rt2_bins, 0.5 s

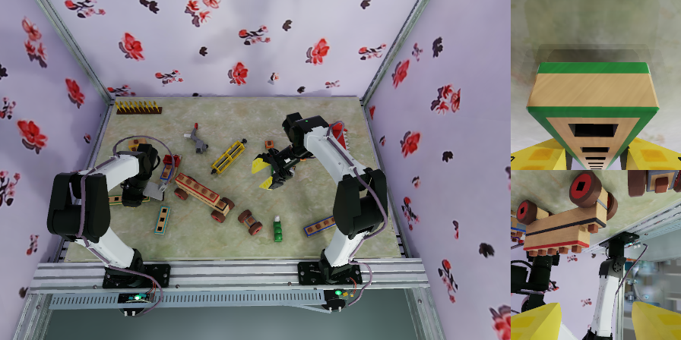R 251 -79 187, -30 76 -57, -91 -42 -8, 48. L 258 368 27, -7 49 -87, -100 -9 3, 31. Camera -121 -44 912, 48 -3 -88, -2 -100 2

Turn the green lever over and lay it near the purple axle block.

0 128 128 128 128 128 128 124 128 127 125 129 129 129 255
